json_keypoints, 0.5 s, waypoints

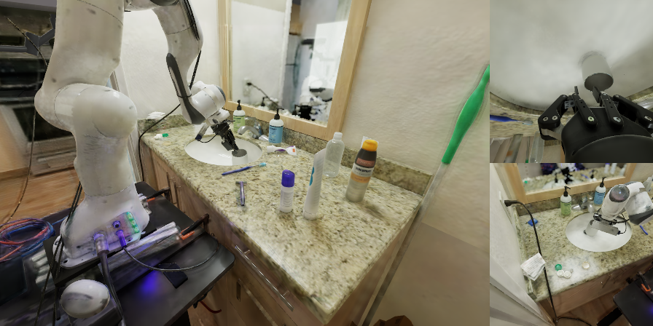R 553 90 -12, 38 -33 -87, 78 62 11, 41. Camera -101 -568 383, 66 60 -45, 68 -74 1
{"arm": {"points": [507.4, 129.2, 91.6, 529.4, 71.2, -15.5, 576.5, 108.7, -9.0]}}

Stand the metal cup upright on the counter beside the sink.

{"arm": {"points": [523.6, 118.5, 44.7, 547.3, 65.1, -64.4, 594.0, 102.7, -55.9]}}
